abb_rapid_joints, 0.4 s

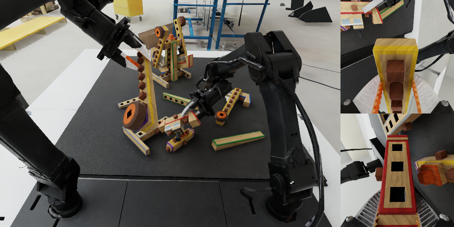R joints 20 131 91 -81 -59 -19, 288 -51 116, -48 77 -43, -1 -50 -87, 31. L joints -16 83 95 -86 47 -22, 222 87 359, -4 -76 -65, -2 -65 76, 31. Camera -218 11 557, 77 0 -64, 1 -100 1
T_ROB_R: MoveAbsJ [19.9,131.3,90.9,-81.5,-59.3,-19.2], vmax, fine, tool0;
T_ROB_R: g_MoveTo 31.3;
T_ROB_L: MoveAbsJ [-15.8,82.9,95.3,-85.6,47.2,-22.3], vmax, fine, tool0;
T_ROB_L: g_MoveTo 30.8;

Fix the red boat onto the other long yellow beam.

T_ROB_R: g_MoveTo 19.4;
T_ROB_L: MoveAbsJ [-20.8,90.8,91.8,-78.2,44.6,-23.7], vmax, fine, tool0;
T_ROB_L: g_MoveTo 20.0;
